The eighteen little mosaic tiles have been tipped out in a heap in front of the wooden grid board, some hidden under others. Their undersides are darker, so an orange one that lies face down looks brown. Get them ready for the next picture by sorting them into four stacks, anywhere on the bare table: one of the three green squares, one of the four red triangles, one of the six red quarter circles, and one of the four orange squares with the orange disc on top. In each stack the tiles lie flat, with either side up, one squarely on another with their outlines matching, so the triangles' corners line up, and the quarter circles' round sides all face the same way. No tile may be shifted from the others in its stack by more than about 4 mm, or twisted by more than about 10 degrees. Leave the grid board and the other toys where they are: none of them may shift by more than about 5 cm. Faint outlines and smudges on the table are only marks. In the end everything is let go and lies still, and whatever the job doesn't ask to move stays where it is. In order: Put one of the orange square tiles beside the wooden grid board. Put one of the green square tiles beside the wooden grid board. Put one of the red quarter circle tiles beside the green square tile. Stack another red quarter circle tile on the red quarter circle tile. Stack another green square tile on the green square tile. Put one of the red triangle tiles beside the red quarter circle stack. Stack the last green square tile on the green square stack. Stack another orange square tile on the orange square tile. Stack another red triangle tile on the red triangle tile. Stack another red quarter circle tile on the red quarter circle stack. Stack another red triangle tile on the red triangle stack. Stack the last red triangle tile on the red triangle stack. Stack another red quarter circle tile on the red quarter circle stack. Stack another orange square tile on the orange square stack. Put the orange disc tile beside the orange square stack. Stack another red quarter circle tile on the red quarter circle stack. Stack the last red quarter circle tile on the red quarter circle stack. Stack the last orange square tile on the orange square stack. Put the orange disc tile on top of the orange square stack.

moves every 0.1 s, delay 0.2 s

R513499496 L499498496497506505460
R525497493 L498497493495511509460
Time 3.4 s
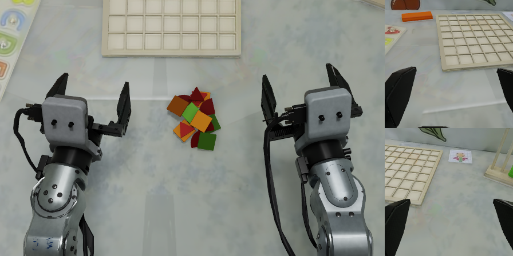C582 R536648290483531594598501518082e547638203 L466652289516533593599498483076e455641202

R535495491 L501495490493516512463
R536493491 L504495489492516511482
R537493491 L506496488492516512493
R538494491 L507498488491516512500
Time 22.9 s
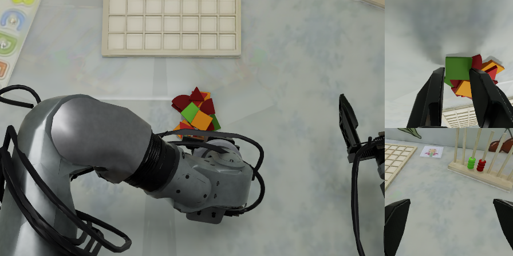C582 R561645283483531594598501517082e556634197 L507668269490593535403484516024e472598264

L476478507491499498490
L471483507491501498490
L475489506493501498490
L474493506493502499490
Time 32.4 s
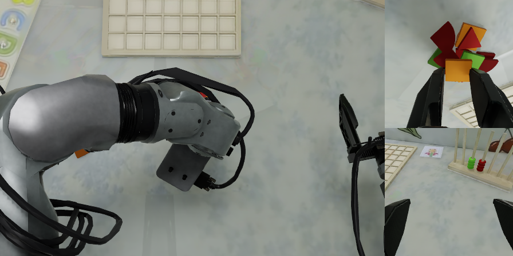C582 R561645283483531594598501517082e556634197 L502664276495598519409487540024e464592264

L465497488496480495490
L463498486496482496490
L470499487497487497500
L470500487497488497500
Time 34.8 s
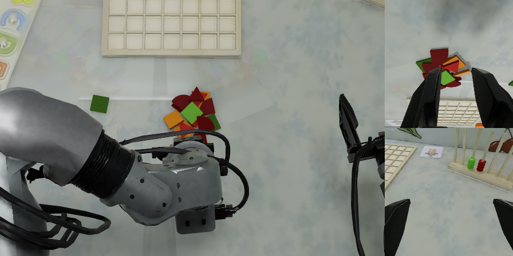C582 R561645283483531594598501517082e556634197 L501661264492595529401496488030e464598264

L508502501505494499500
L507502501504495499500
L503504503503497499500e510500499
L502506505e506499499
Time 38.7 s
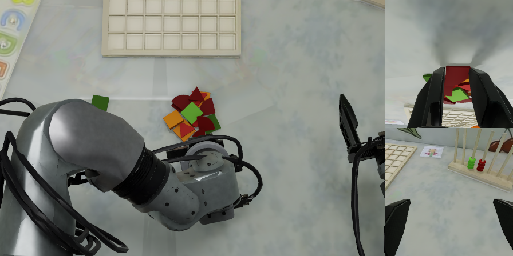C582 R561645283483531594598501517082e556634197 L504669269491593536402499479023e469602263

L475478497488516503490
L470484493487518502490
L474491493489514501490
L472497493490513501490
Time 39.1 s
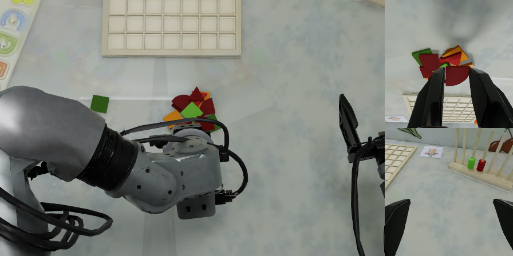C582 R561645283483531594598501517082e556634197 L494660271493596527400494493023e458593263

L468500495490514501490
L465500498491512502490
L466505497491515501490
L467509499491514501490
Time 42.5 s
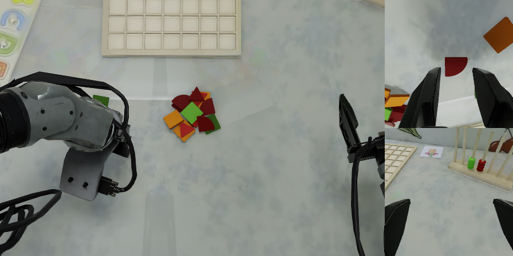C582 R561645283483531594598501517082e556634197 L472666270498600506409496540032e444587257

L525490501507524503500
L529491501507523503500
L533492503508523504500
L535492503508522504500
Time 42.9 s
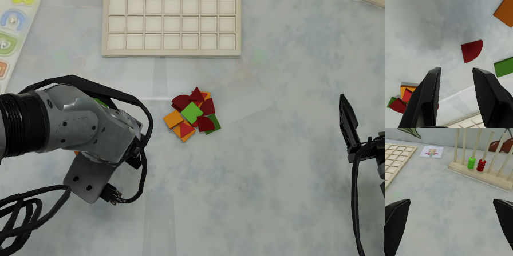C582 R561645283483531594598501517082e556634197 L479664270497599513421490561031e449585259

L536493504508521504500
L535493505508521505500
L534494506508521505500
L529495506507519505500e529503502
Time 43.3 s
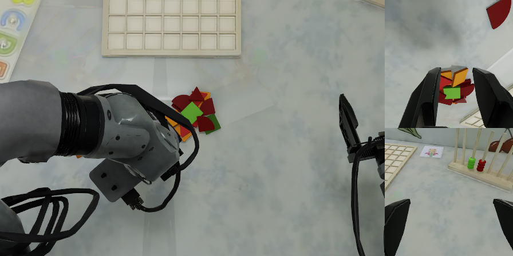C582 R561645283483531594598501517082e556634197 L491663269496598521442481579031e461585262

L520496506506513504500e519503501
L516496506506512504500
L515497504505512504500
L514496505505513504500
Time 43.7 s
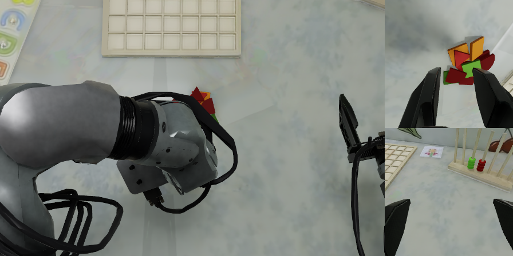C582 R561645283483531594598501517082e556634197 L500662269495596528462472588031e471585263

L509496505504508502500
L507496505505511504500
L508497504506515506500
L507500506505513505500
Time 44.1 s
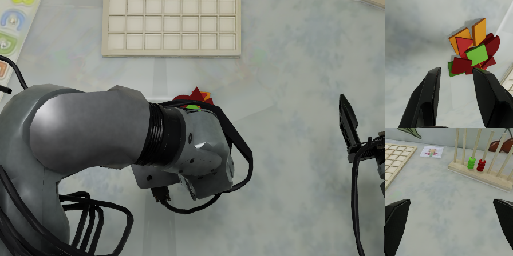C582 R561645283483531594598501517082e556634197 L503662270495594532473468591031e476586262

L503502507503506502500
L500504509
L499504505
L499502504
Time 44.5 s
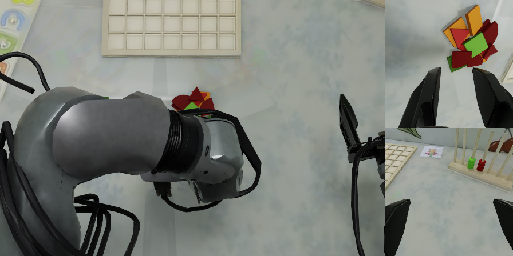C582 R561645283483531594598501517082e556634197 L505663271495593536485463592031e479586262

L499500503
L500500502
hold
hold
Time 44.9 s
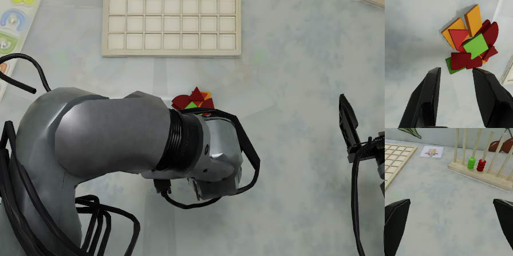C582 R561645283483531594598501517082e556634197 L505663271495593537485463592031e479587262

hold
L499505504501500501500
L499508506
L499510507
L499508506501500501500
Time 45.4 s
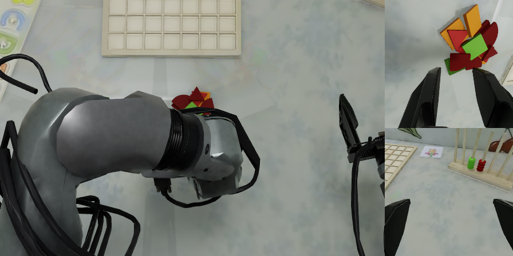C582 R561645283483531594598501517082e556634197 L505665272494593537485463592031e479588262

L499506504
L499505503
L499506503
L500506503
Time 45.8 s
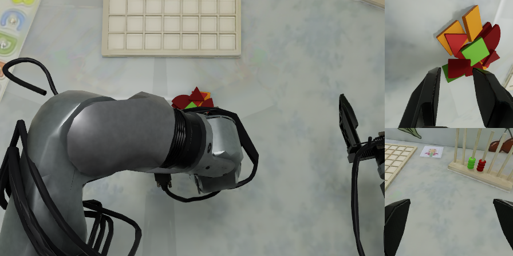C582 R561645283483531594598501517082e556634197 L504668274493592538486462591031e480590262

L501505503
L501505503
L500503502
hold
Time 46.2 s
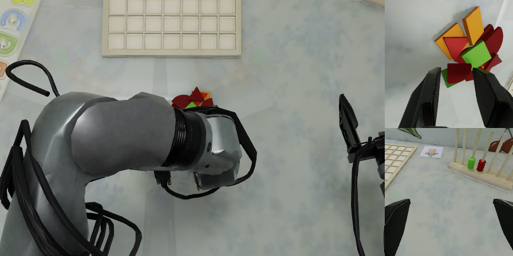C582 R561645283483531594598501517082e556634197 L504669275493592538486462591031e480591262

hold
hold
L500500500500500500484
L501500501500500500484
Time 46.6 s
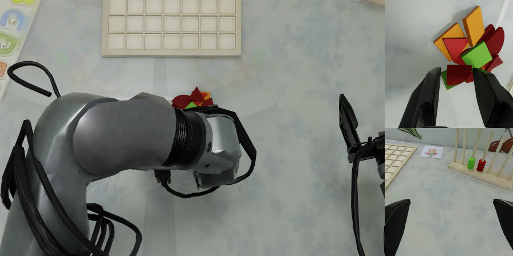C582 R561645283483531594598501517082e556634197 L504670275493592538486462591031e480592262

L500500501500500500490
L500500501500500500492
L500500500500500500493
L500499500500500500493
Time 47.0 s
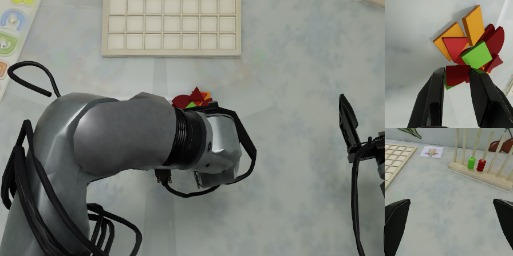C582 R561645283483531594598501517082e556634197 L504670275494592538486462591023e480591262

L500492498
L500485497
L498483496497493497490
L495486495495486494490
L489488494493481492490
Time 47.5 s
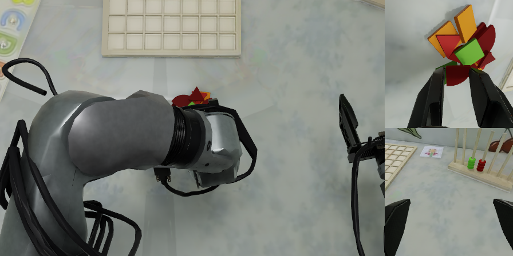C582 R561645283483531594598501517082e556634197 L504666275494592538484461591023e478589262

L485489493493480491490
L479491492493480491490
L476493491493480492490
L473495489493480492490
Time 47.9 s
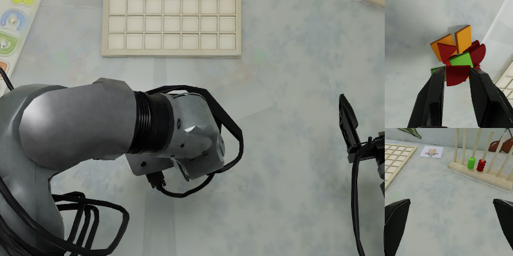C582 R561645283483531594598501517082e556634197 L496662275494596529456472585023e467586263

L470498488493480493490
L467500488492480494490
L468501488492480494490
L470503488492480495490
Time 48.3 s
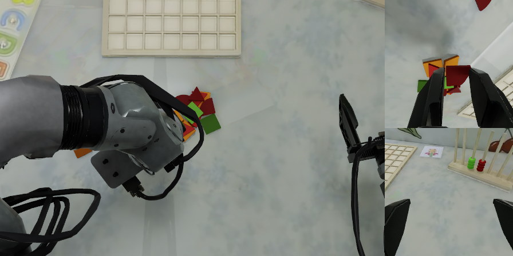C582 R561645283483531594598501517082e556634197 L486661273496597522436480574023e455584261

L473504488492481495490
L483504490494487497490
L486504492494487497490
L489505492494487497490
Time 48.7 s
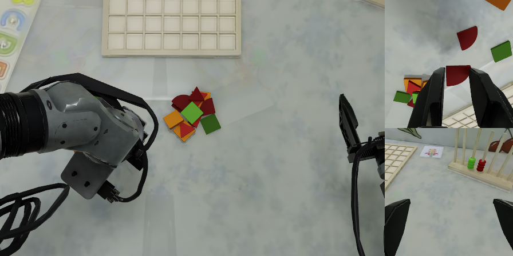C582 R561645283483531594598501517082e556634197 L476661271496599514420489558023e445584257

L488505494494486497490
L492506495494486497490
L494507496494485497490
L496506497494485498490
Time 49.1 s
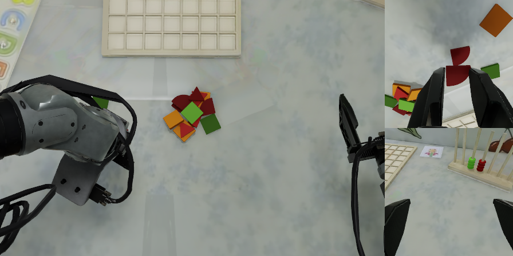C582 R561645283483531594598501517082e556634197 L472663269497600508412494547023e442585255

L498506499496490498490
L500507500498495499490e498509500
L502509500e499510501
L503505501
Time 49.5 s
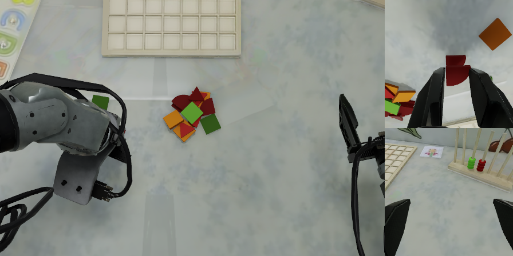C582 R561645283483531594598501517082e556634197 L470666268499600502406498535023e441587255

L502501503
L502500501
hold
hold
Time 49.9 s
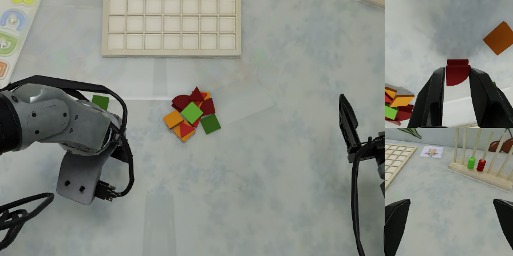C582 R561645283483531594598501517082e556634197 L471667269499600503406498535023e440589255

hold
hold
hold
hold
L500503501
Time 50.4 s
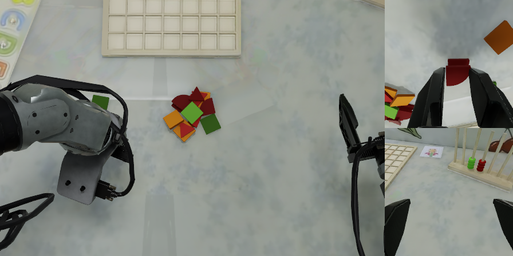C582 R561645283483531594598501517082e556634197 L471667269499600503406498535023e441589255

L500506501
L499508503
L499507503501501499490
L499506503
L499505502
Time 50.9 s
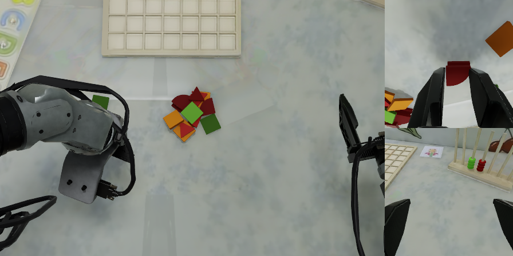C582 R561645283483531594598501517082e556634197 L471669269499600503407498536023e441590256

L499504501
L499502500
hold
hold
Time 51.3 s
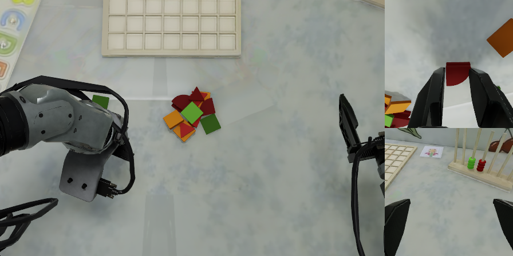C582 R561645283483531594598501517082e556634197 L471670270500600504407498536023e441591256

hold
L499500500500500500514
L499500500500500500509
L500500500500500500505
hold
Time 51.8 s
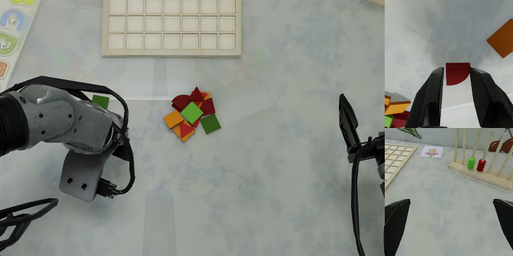C582 R561645283483531594598501517082e556634197 L471670270500600503407498536032e441591256

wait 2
L500493500
L500486500
L509480502501506502500
L520478502501512503500
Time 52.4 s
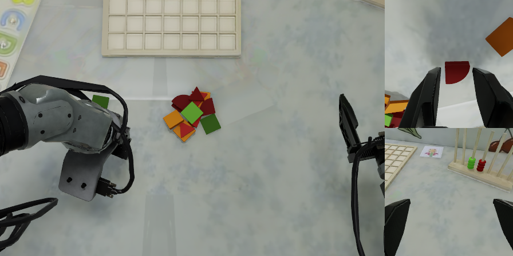C582 R561645283483531594598501517082e556634197 L470668271500600505407498536031e442590256

L532483505502514504500
L538487507502513503500
L540491509502511503500
L539491513502509503500
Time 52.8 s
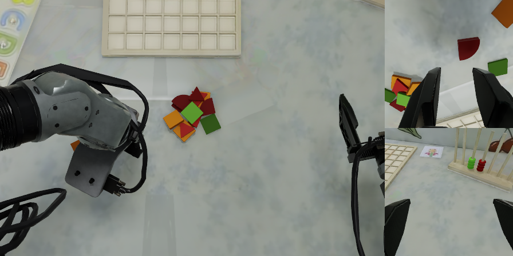C582 R561645283483531594598501517082e556634197 L481663272496600507415493552031e450587260

L537493512502508503500
L532494511502507502500
L526495510502506501500
L516496507501503500500
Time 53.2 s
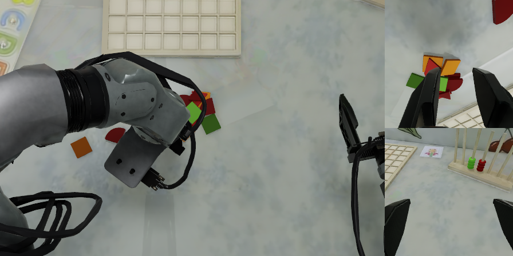C582 R561645283483531594598501517082e556634197 L494661275493599510422488562031e461587263

L514496506501504501500
L513496505501506502500
L514496505502507502500
L511497506502506501500
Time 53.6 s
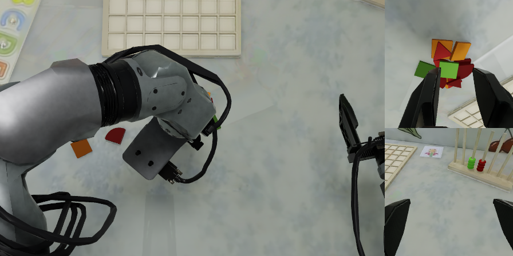C582 R561645283483531594598501517082e556634197 L498661276491599511427486567031e468588264

L510497506502505501500
L506500506502503501500
L503502506
L501505506
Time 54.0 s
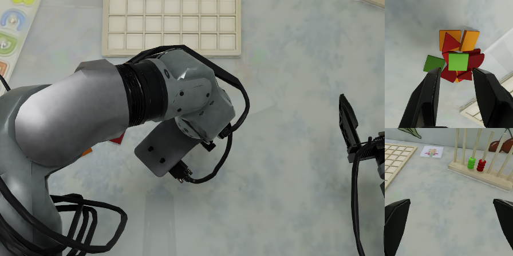C582 R561645283483531594598501517082e556634197 L501661277490599512431484570031e472588264

L501505504
L500502503
hold
hold
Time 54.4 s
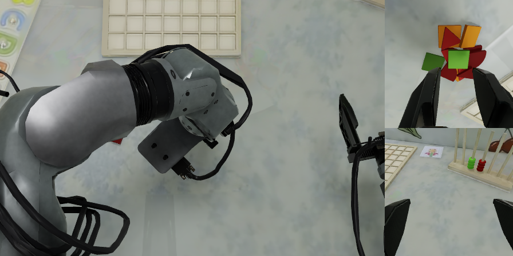C582 R561645283483531594598501517082e556634197 L501662278490599513431484570031e473589264

hold
L499505502
L499510503
L499512503
L500510503
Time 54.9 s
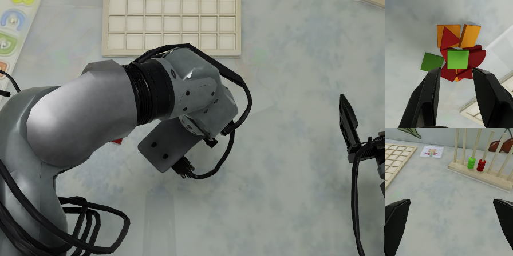C582 R561645283483531594598501517082e556634197 L501665278490599513431484570031e473591264

L500508503
L500508503
L499507503
L499506502
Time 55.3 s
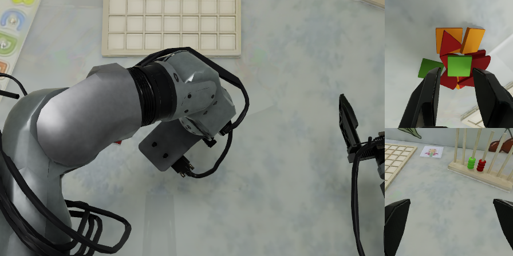C582 R561645283483531594598501517082e556634197 L501667279490599513431484570031e474593264

L500505502
L500503501
hold
hold
